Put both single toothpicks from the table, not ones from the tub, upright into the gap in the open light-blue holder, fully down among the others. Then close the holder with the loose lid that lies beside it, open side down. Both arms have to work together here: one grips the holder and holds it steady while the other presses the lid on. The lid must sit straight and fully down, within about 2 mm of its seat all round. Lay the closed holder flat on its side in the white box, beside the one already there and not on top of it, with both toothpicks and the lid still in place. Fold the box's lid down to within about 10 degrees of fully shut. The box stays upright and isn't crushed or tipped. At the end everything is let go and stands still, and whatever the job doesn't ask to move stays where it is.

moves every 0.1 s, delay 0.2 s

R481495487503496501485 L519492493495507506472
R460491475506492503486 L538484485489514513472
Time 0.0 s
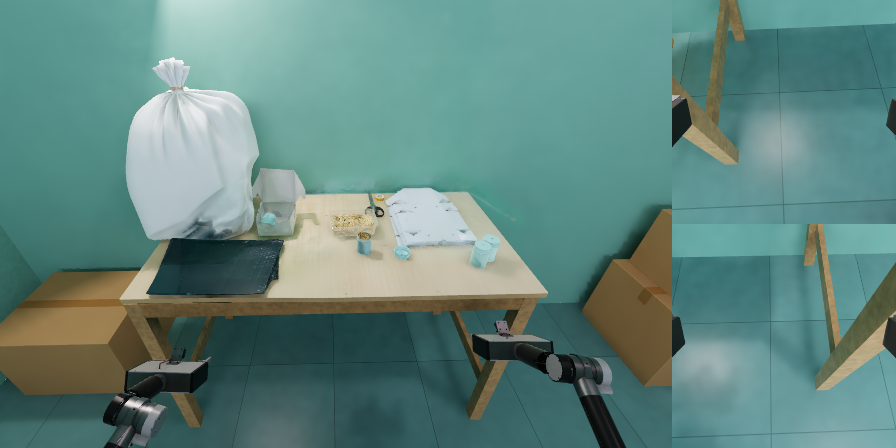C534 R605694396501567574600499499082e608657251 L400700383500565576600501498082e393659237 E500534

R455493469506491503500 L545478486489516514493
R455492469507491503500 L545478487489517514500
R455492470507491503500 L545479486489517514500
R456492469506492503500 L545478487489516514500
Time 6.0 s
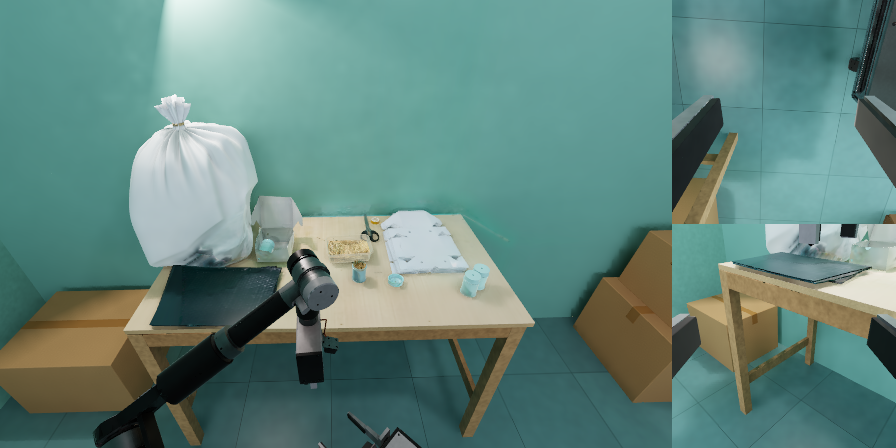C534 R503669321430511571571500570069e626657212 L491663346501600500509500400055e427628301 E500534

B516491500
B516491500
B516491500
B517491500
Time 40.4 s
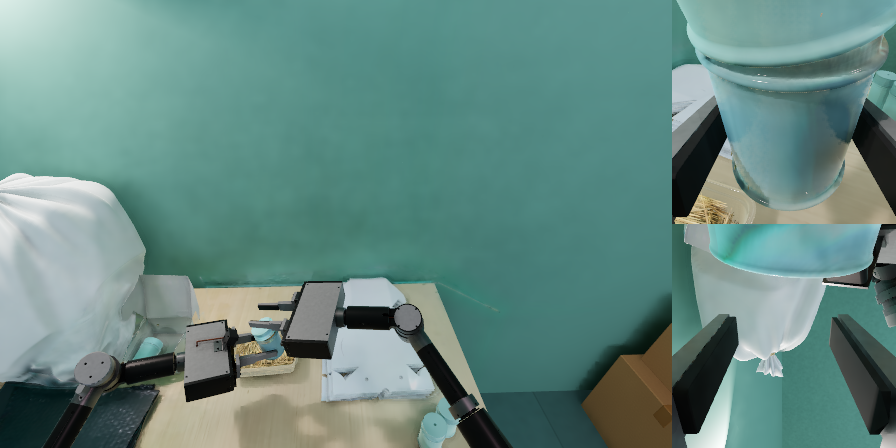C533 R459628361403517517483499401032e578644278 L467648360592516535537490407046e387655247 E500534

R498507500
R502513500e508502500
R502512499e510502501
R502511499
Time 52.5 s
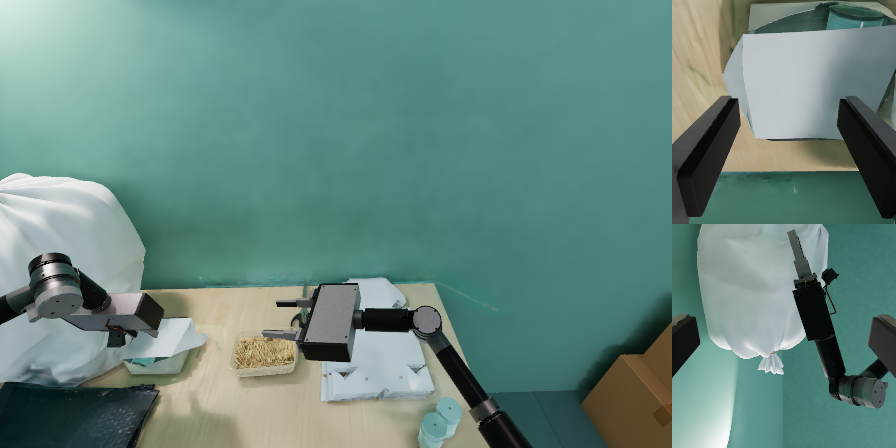C533 R467627360403517517483499401069e586646278 L391653369501595532400501500040e329599283 E500534

done
